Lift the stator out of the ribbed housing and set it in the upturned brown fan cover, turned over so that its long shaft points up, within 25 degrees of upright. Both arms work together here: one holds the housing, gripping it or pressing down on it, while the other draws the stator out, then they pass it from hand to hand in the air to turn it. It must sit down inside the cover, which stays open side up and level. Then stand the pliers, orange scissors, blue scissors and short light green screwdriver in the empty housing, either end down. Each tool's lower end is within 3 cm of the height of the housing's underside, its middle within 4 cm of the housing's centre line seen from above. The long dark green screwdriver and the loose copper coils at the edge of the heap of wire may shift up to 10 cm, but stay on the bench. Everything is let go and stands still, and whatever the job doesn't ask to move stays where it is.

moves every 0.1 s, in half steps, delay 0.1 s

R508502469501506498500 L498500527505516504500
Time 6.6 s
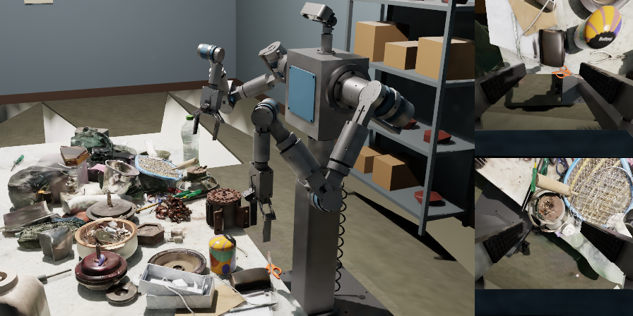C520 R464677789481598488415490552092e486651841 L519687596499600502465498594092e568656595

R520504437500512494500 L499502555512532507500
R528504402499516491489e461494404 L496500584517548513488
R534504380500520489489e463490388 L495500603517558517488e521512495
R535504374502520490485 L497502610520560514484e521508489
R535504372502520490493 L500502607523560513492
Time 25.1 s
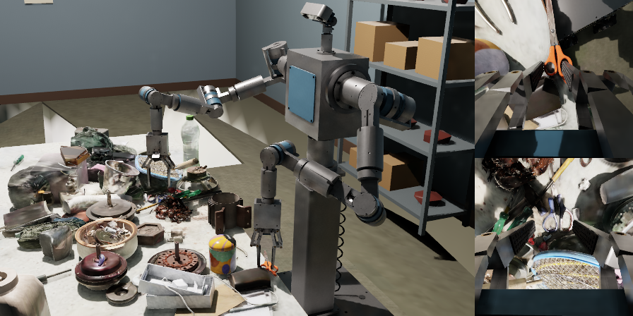C520 R422712745499600501400499503069e476643795 L525723614499600500600501492035e589652575

L509506499
L504500500e503498497
hold
hold
hold
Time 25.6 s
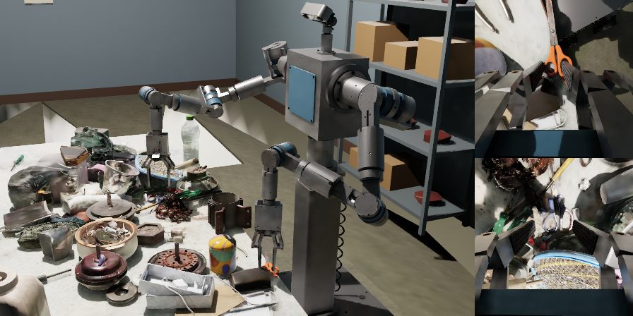C520 R422712745499600501400499503069e476643795 L525724613499600500600501492035e590652575

hold
L496498500
L493496502
L485496505
L478498509
L480500507
L485500505
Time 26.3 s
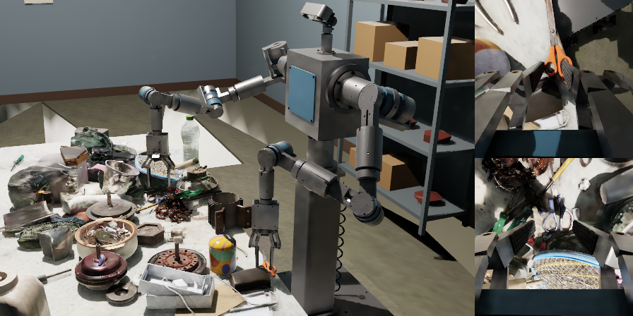C520 R422712745499600501400499503069e476643795 L523723614499600500600501492035e588652576

L492500503500500500514
L497500503500500500507
L500488500500500500509
L500476500
L506464500500494500525
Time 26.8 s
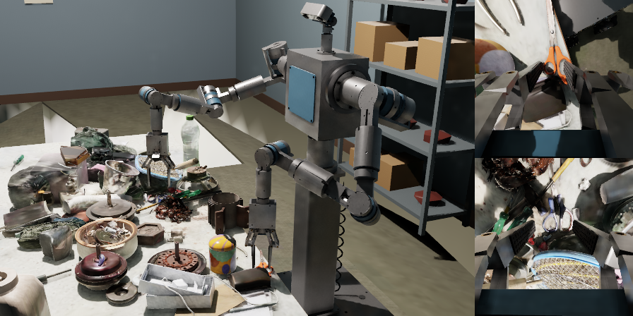C520 R422712745499600501400499503069e476643795 L522723615500600500600500492042e586652576

L511458500500488500524
L509466499500488500527
L507474498500490500515
L504486500500496500509
L502496501
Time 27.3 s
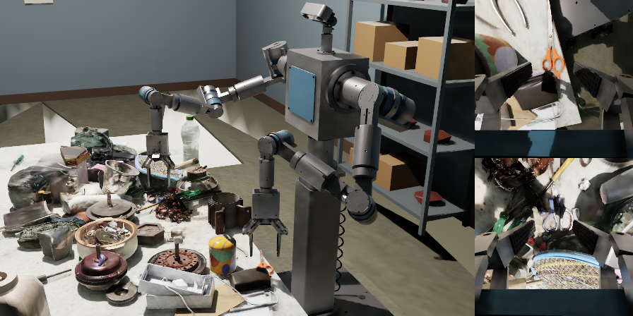C520 R422712745499600501400499503069e476643795 L524715615500600500600500501076e585651576

hold
hold
L500518496500498500500
L500536494500496500500
L501544496
L502546501
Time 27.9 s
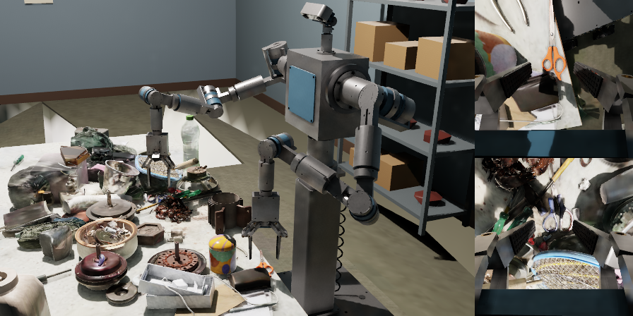C520 R422712745499600501400499503069e476643795 L523717615499600500600501503077e586651576

L502536501
L502524501
L500514500
L500508500
L500504500500500500460
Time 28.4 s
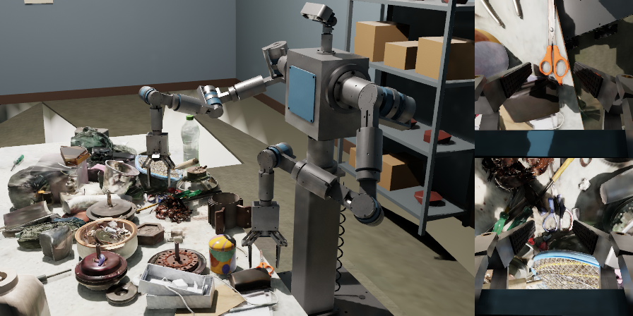C520 R422712745499600501400499503069e476643795 L523725614499600500600501503077e589654577

L500502500500500500460
L500500500500500500460
L504500500498500499460
L504498501500500500460
L500500500500500500460
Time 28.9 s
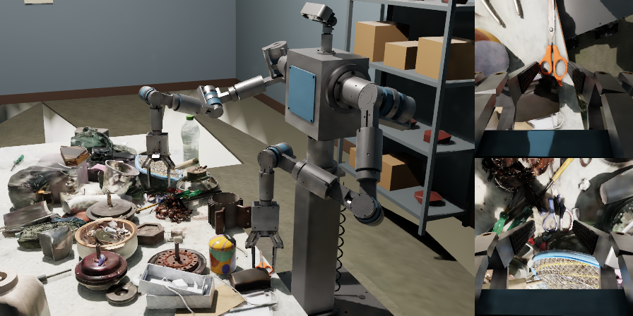C520 R422712745499600501400499503069e476643795 L523725614499600500600501503054e589654577

hold
hold
L499482502
L499462502
L497418501501500498490
L497382501
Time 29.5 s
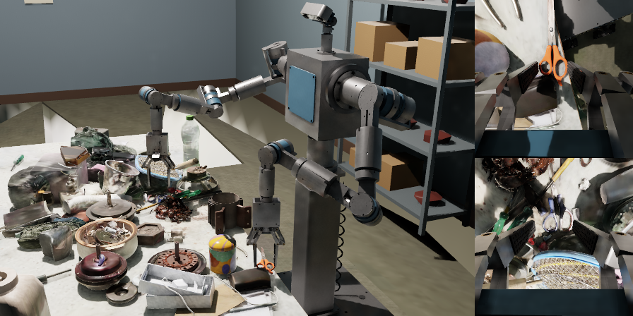C520 R422712745499600501400499503069e476643795 L524719614500600500600500503054e586652577

L490378522509480499490
L483388540516462497490
L475400566524444492490
L470406580530428488490
L469408589530426482490
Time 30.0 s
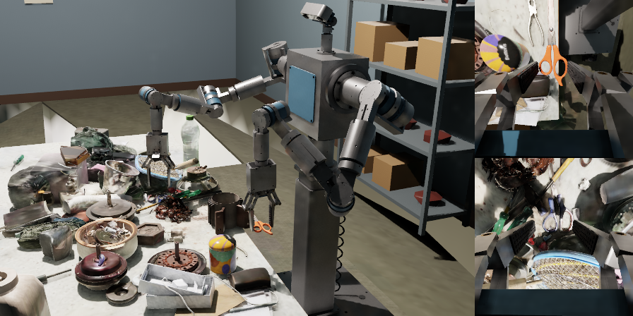C520 R422712745499600501400499503069e476643795 L520691625503599514592492538054e572646580

L469410589531426475490
L467416592531422469490
L466424596531420463490
L468442591530428460490
L473458582529436457490
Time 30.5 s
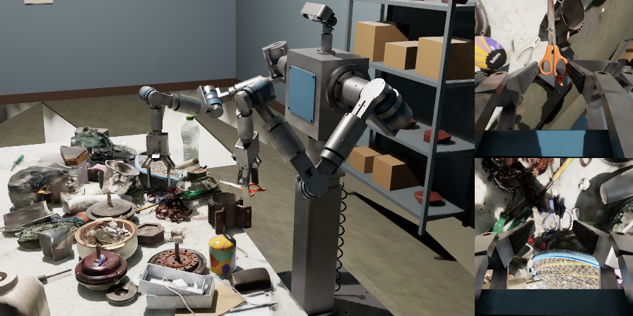C520 R422712745499600501400499503069e476643795 L512670648507589545535456582054e557644592

L476470576526440454490
L474476576524442453490
L474484576524444447490
L475488578524446443490
L474490580524448436490
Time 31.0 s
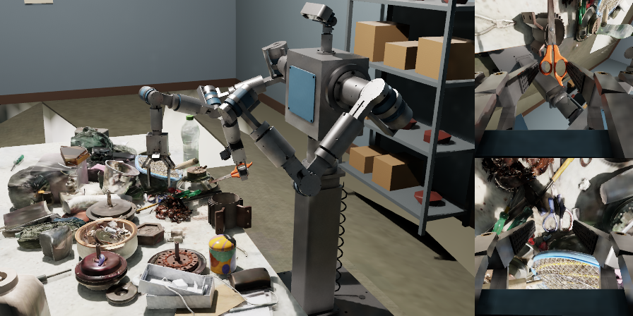C520 R422712745499600501400499503069e476643795 L505663668511571569463439570054e554647601

L472490579525450434490
L472492579523456434490
L475492578521462433490
L474504580520468437490
L472516581517474442490
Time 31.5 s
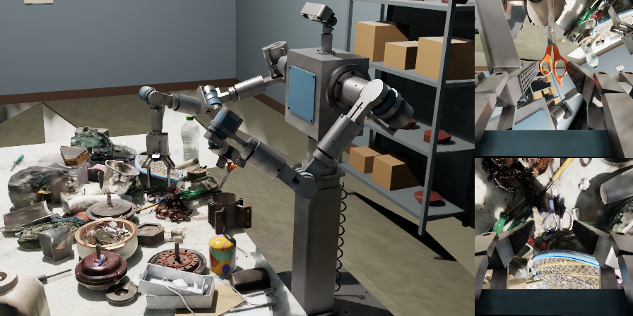C520 R422712745499600501400499503069e476643795 L498661688514547587410470531054e553653612

L478520564514484458490
L484518547508490473490
L493510525502496488490
L499502508
hold
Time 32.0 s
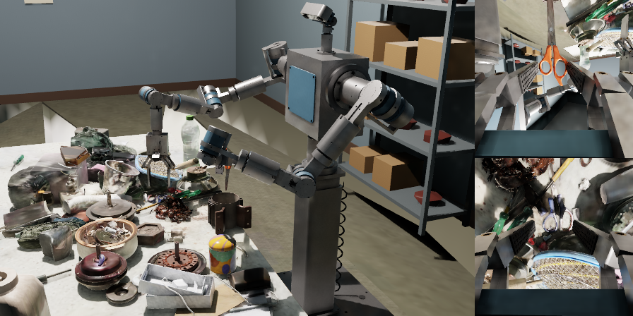C520 R422712745499600501400499503069e476643795 L494665701515535593402495518054e553657620

hold
L500520496
L499538491501498498490
L499562491
L500582496e514510486
L502588490e513508482
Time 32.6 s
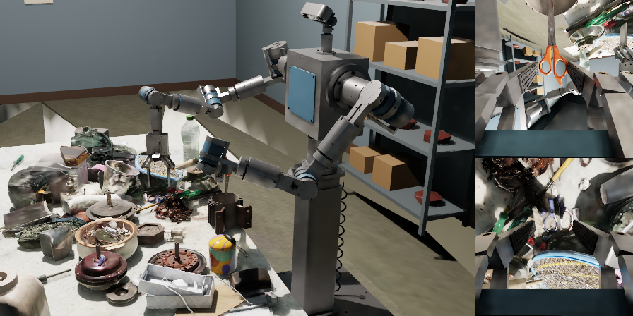C520 R422712745499600501400499503069e476643795 L494672700515534593402495518054e555658620

L504586482
L506570485
L504558491
L501538496
L500524500
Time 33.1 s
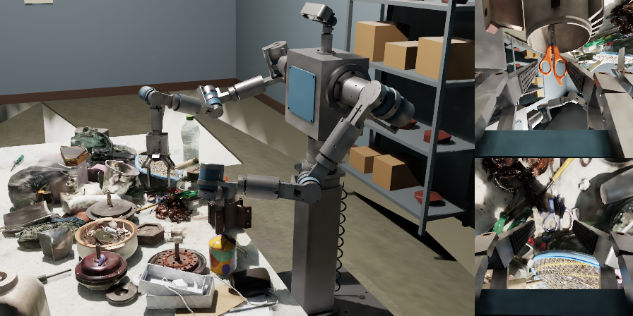C520 R422712745499600501400499503069e476643795 L494693697515534593402495518054e557659617

L499510502500500500523
L500502500500500500523e498494489
L500498500500500500521e498494489
L501500498500500500506
hold
